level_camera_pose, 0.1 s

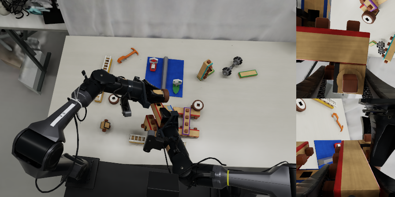R 59 687 228, -25 42 88, 19 -87 46, 43. L 49 673 302, 89 46 0, -24 46 85, 43. Camera 950, 2 92 39, 100 -2 0
R515672307475542588519413546043 L512668326589546500476546585043

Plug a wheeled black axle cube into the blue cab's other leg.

R515668308476539589521413544000 L512671325588547499476547585000
